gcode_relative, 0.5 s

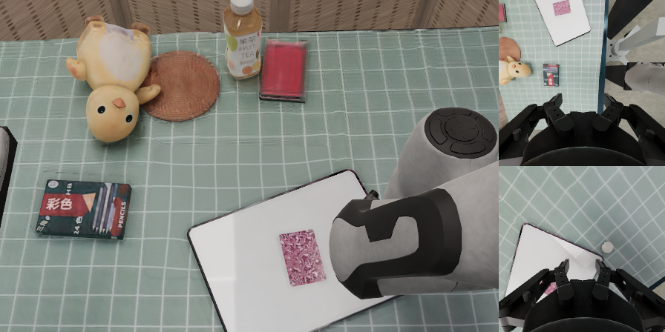R 430 -228 53, 3 -2 -100, -69 -72 -1, 56. L 327 255 310, 0 -1 -100, -100 -1 0, 85. Camera 103 -13 867, 50 0 -87, -1 -100 0

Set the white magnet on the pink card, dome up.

T1 G91 G1 X-4.6 Y-34.6 Z-1.1 A0.0 B0.4 C-16.8 S56.3
